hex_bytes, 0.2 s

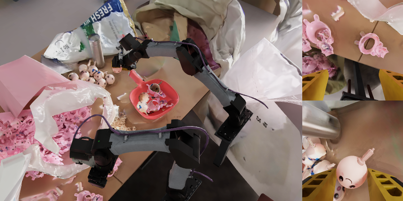R -169 1097 1049, -61 76 22, 79 56 25, 45. L -172 1000 431, -12 99 8, 30 -4 95, 75. Camera 1137, 0 80 60, 100 0 0

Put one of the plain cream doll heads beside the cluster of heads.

8098007F78087FE7FBFFF86BAB67BB7E38669652F5
